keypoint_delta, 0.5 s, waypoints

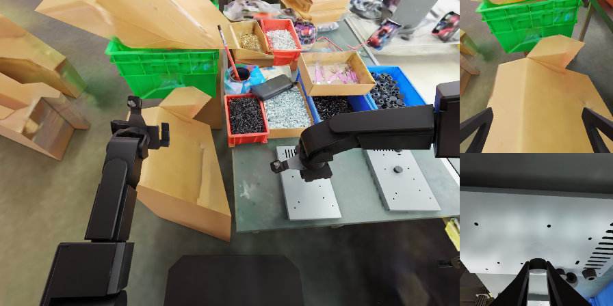R 233 539 253, 22 98 1, -10 1 100, 19. L -243 485 383, -9 55 83, 99 12 3, 99. Base. Camera 593, 1 86 52, 100 -1 0

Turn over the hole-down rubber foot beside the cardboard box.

R546487496408504498409503489 L500500500499500500499500500 B500500500
